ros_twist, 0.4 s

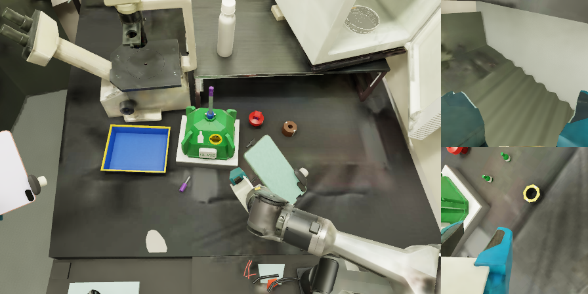R 254 -121 115, 48 -11 -87, -79 -48 -38, 44. L 300 473 169, 48 30 -82, -83 -12 -54, 25. Camera -2 10 846, 45 -10 -89, -12 -99 5

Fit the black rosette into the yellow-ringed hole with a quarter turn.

right_twist: {linear: {x: -0.009, y: -0.060, z: -0.017}, angular: {x: 0.62, y: 0.08, z: -1.23}}
right_gripper: {position: 0.044}
left_twist: {linear: {x: 0.000, y: 0.000, z: 0.000}, angular: {x: 0.00, y: 0.00, z: 0.00}}
left_gripper: {position: 0.026}
